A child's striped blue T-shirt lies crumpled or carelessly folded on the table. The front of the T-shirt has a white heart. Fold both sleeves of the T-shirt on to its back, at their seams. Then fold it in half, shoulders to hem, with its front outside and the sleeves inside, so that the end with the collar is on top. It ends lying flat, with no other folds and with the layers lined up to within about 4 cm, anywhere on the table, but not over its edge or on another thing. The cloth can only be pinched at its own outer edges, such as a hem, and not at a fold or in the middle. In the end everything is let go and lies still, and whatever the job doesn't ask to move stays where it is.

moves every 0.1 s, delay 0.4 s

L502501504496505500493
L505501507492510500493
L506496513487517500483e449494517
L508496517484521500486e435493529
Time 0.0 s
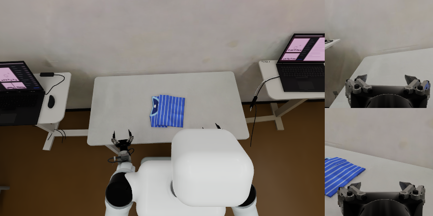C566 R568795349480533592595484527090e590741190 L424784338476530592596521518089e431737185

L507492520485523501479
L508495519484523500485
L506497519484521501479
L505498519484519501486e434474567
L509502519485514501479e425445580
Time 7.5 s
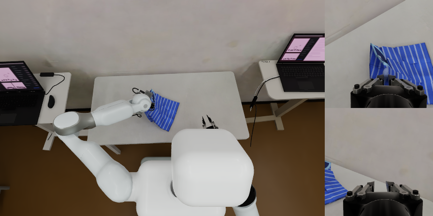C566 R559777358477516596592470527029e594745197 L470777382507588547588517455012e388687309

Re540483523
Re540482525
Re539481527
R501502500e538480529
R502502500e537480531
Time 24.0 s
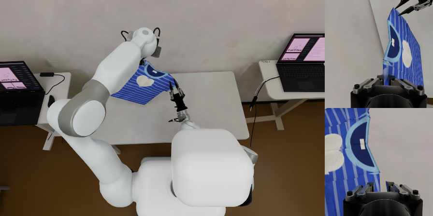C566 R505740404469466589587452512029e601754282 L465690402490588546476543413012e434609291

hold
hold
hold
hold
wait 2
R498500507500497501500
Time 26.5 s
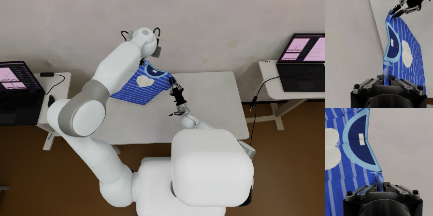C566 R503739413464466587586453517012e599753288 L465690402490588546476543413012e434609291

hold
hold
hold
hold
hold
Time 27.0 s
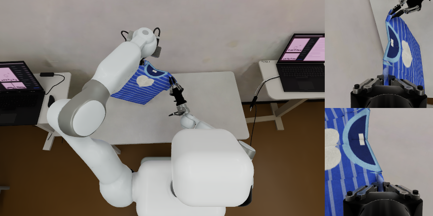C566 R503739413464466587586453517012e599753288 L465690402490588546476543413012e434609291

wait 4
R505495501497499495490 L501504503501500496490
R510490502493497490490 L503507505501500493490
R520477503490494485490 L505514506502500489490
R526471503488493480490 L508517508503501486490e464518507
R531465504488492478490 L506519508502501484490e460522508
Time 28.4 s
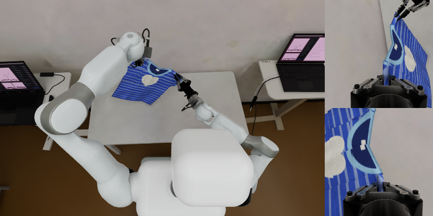C566 R510733414447505585563436543012e620733290 L467696408511585552488553416012e418617294

R528464509488493479490 L509519507502501484490
R528463510488494479490 L508518508503501484490e473532507
R521475500490495483490 L507523495501501488490e474529501
R515488489492496488490e498463509 L507528483499501491490
R509514474493497493490e508483493 L507532469497502495490
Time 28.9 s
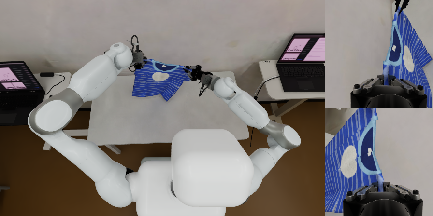C566 R523721414445548569528433569012e629708298 L471705413534575557502560420012e404628296

R506528466494499497490 L505536459495501498490
R504534465494499499490 L503534462494501500490
R503532470495499500490 L504529467494502500490
R504523480496500500490 L502520478496501500490e490512496
R503517485497500499490 L501515484497501500490e491511497
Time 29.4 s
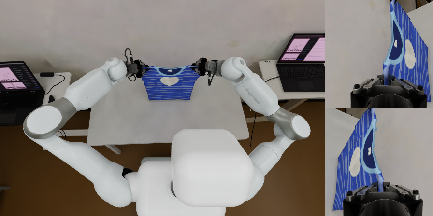C566 R531717407454570554507442581012e628691304 L473717407547568556512558420012e393640295

R502509493e504495495 L503508491
R501505498e502495497 L502503495
R503501501 L501501498
R502500501
hold
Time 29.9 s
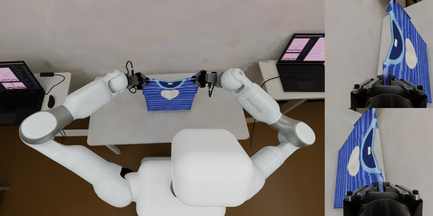C566 R532728396453574548506448585012e632693297 L474728395548572550511552415012e388644292

hold
hold
hold
hold
hold
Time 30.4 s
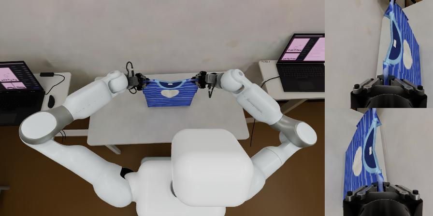C566 R532729395453574548506448585012e633692297 L474729394548572550510552415012e388644292

hold
hold
hold
hold
hold
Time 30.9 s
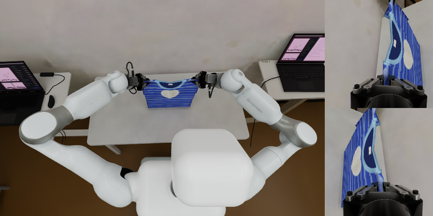C566 R532729395454574548506448585012e633692297 L474729394548572550510552415012e388644292

hold
hold
hold
hold
hold
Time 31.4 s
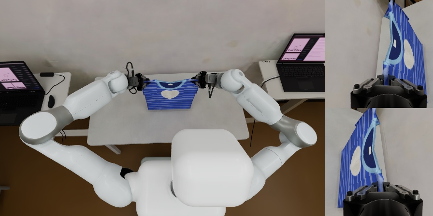C566 R532729395454574548506448585012e633692297 L474729394548572550510552415012e388644292

hold
hold
hold
hold
hold
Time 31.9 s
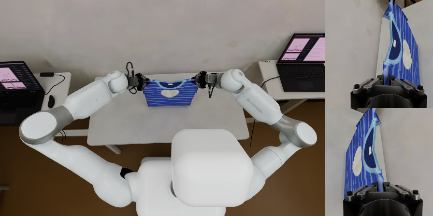C566 R532729395454574548506448585012e633692297 L474729394548572550510552415012e388644292

hold
hold
hold
hold
hold
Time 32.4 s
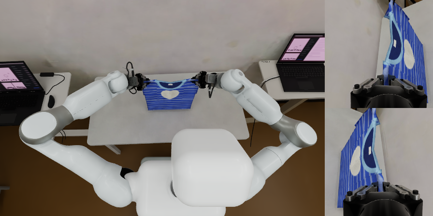C566 R532729395454574548506448585012e633692297 L474729394548572550510552415012e388644292

hold
hold
hold
hold
hold
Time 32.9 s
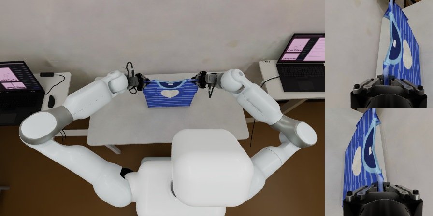C566 R532729395454574548506448585012e633692297 L474729394548572550510552415012e387644292

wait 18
R500506487498500500490 L501505487498500500490
R500511475496500500490 L501511474496500500490
R501521459492499500490 L501520459493501500490
R502527449490498500490 L502527449491501500490
R502535448488498500490 L503535448488502499490e485519490
R502541452487498501490 L503540451486503498490e487522496
R502548456486498501490e508500484 L502546458486502498490
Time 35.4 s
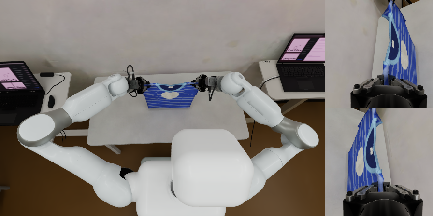C566 R532732389453576545505451587012e635692294 L475732387548574547510549413012e386645290

R502551459486498501490e506499487 L502548461487502498490
R502549469489499501490 L501549468489501498490
R501547477491499501490 L501547476491501498490e497523511
R500543481493499501490 L500541484494501498490e498523511
R500538487495500501490 L500535491496500498490
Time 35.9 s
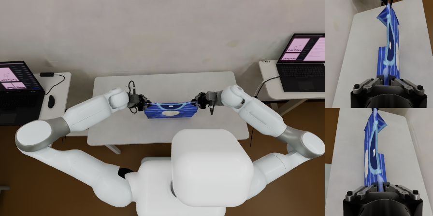C566 R532751365451583526503471596012e639694285 L476751364551581528507529405012e381653288

R500528491496500501490 L500526495
R500521493497500501490 L499520496498500500490
R499510496 L499510498
R499504497 L498504501
L498501501
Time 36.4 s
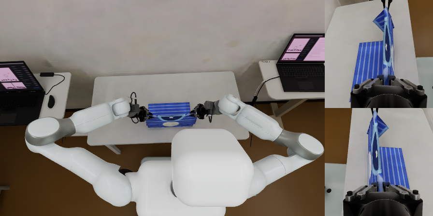C566 R532771356448584516502482598012e640697283 L477771354555582517506517402012e380661293

L498501501
L499501501
hold
hold
hold
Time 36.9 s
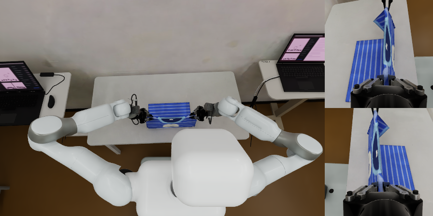C566 R532775355448584515502484599012e640698282 L477775353555582516505516401012e381663294

hold
hold
hold
hold
hold
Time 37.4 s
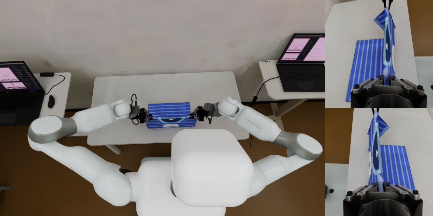C566 R532775355448584514502484599012e639698284 L477775353555582516505516401012e382662296

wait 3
R498502512501492495490 L503503512501507504490
R495505524502484491490 L506505524501514509490
R491506546503486492490 L505507545503513509490
R490509557503490494490 L503510559504510507490
R493515556503495496490 L498516558503504504490e526517532
R494519550 L497519553e517525524
R497531512 L497531514500500500490
R500542478499498500490 L500540481
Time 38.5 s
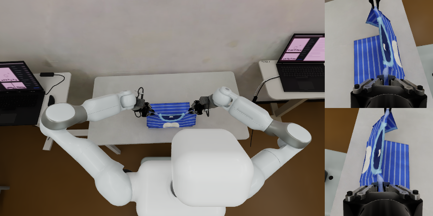C566 R531778366455589508483483597012e633699296 L479778364548587509487517402012e392660307

R502538457497497500490 L502533460498502500490
R505526457497498499490 L501523456497503500490
R503513466 L502512466e487509490
R503510472 L501509470498502500490e488509491
R503507480499499499490 L503505479
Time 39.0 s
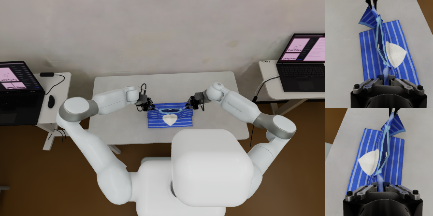C566 R529791375456589507478481596012e625703305 L478792374546588510484519403012e398669317

R503505485 L503502486
R502502493 L502501493
R501501497 L501500497
R501501499
hold
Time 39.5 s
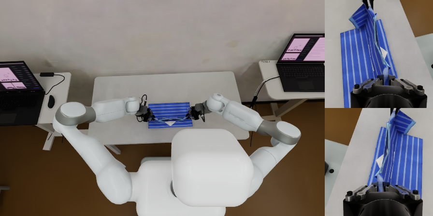C566 R530798361457590504476484596012e629705299 L479798359546588506481517403012e394672314

hold
hold
hold
hold
hold
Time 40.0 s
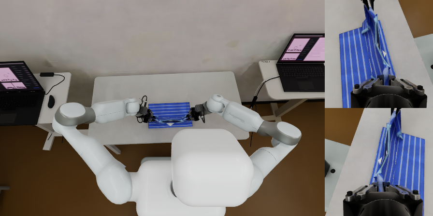C566 R530798360457590504476484596012e630705298 L479798358547588506481517403012e394673313

hold
hold
hold
hold
hold
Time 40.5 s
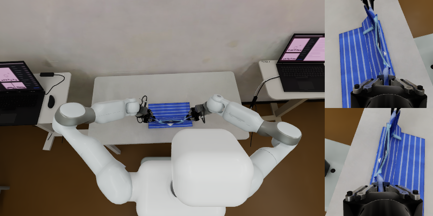C566 R530798360457590504476484596012e630705298 L479798358547588506481517403012e394673313

hold
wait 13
R501498514501502502490 L499498513500497499490
R501496527501505503490 L498495526500495498490
R502496545501509505490 L496496545501491496490
R499497556501511506490 L496498556502489494490
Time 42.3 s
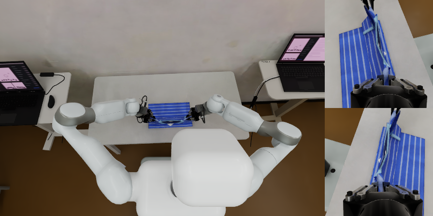C566 R530798360457590504476484596012e630705298 L479798358547588506481517403012e394673313

R500509559501512505490 L494510559502488495490e507527509
R499518557502512505490 L493520558502488496490e511534512
R499531549501513503490 L495532551501486497490
R499539544500515501490 L494538548501484500490
R496541533499514497490 L496540537500486504490
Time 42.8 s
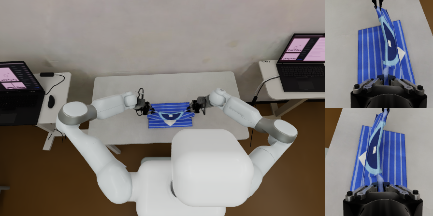C566 R532798378452587512490481598012e626707302 L478797376551585513495519402012e396677316

R495539525498511493490 L497538529499488507490
R493531516498507492490 L499532520499492509490
R493526511499504491490 L499526514499495509490e523519510
R494519507499502493490 L499518509499497507490e516515506
R494513504499501495490 L500513506499498505490
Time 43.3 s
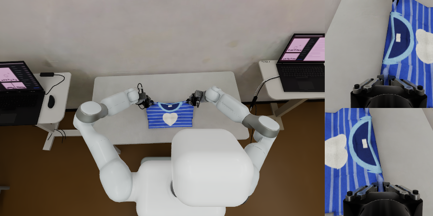C566 R533814401457587525514480597012e615716310 L475814398545585526519520404012e405692323

R497506503 L501506504
R497501502 L501502502
R499499502
hold
hold
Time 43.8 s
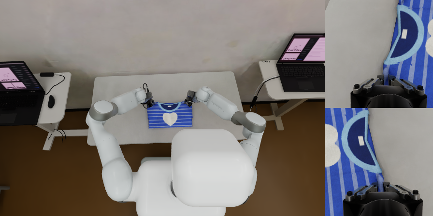C566 R532825405470592525518480596012e605720316 L475825404532591527523521405012e415699327

hold
R500500500500500500519 L501500500500500500519
R500500500500500500519 L500500500500500500519
R500500500500500500516 L501500500500500500515
R500501499500500500505
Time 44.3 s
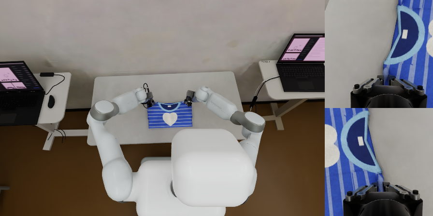C566 R532825406470592525518480596012e604720316 L475825404532591528523521405012e416699328

hold
hold
hold
hold
hold
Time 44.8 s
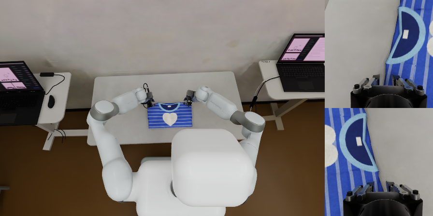C566 R532825406470592526518479596029e604720316 L475825404532591527523521405029e416700328

R506474495 L494474496
R511448491 L488448491
R526441494 L476442489
R538447495 L468453484
R555463490 L453471478e457482467
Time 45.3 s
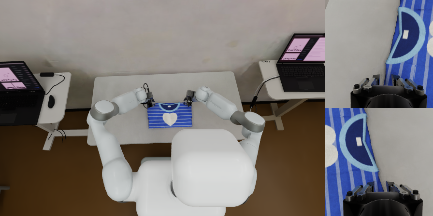C566 R532824405471592525518480596029e605719316 L475824403532591527523520405029e414698327

R563472488 L444478478e456489462
R543484495 L466488486
R519492501e509489493 L492495496
R500496502e501494501 L505499498
R500496502
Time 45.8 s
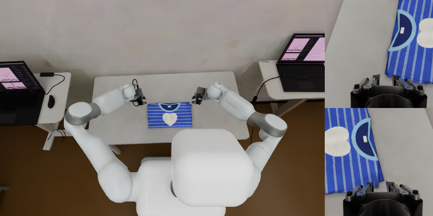C566 R548803398470592524517480597029e620708308 L457802397531591528523521405029e397684317

R500496503
R500497503
R500497502
R500498501
hold
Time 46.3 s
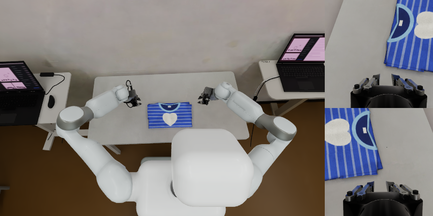C566 R555801397471592525518480596029e626704303 L451800394532591528524521405029e391683312

hold
hold
hold
hold
hold
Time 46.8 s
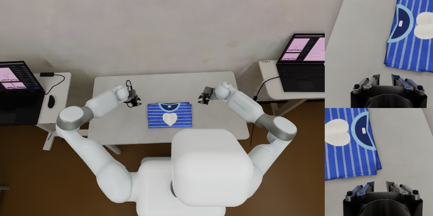C566 R555800397471592525518480596029e626704303 L451800394532591528523521405029e391683312

hold
hold
hold
hold
hold
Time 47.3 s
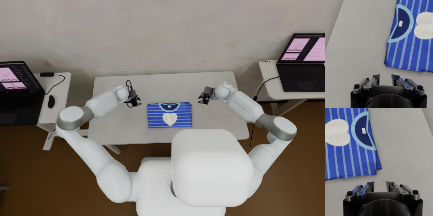C566 R555800397471592525518480596029e626704303 L451800394532591528523521405029e391683312

hold
hold
hold
hold
hold
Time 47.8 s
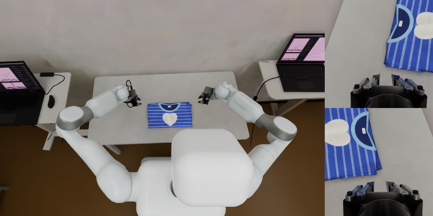C566 R555800397471592525518480596029e626704303 L451800394532591528523521405029e391683312

done
